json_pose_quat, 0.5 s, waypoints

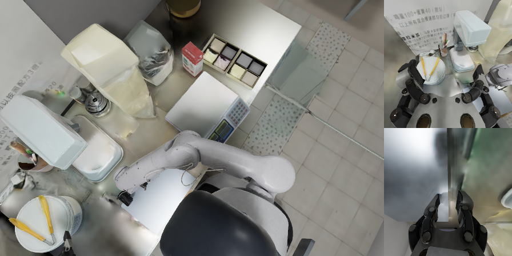R 417 64 25, 0 0 -100, 100 -3 0, 40. L 460 343 431, 93 -26 -26, -27 -96 0, 121. Camera 201 -83 1214, 13 -18 -98, -82 -57 0
{"right": {"position": [0.417, 0.064, 0.025], "rotation": [0.000, -0.718, -0.697, -0.002], "gripper": 0.040}, "left": {"position": [0.460, 0.343, 0.431], "rotation": [0.084, 0.787, -0.108, 0.601], "gripper": 0.121}}

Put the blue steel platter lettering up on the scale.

{"right": {"position": [0.415, 0.064, 0.016], "rotation": [0.000, -0.717, -0.697, -0.001]}}
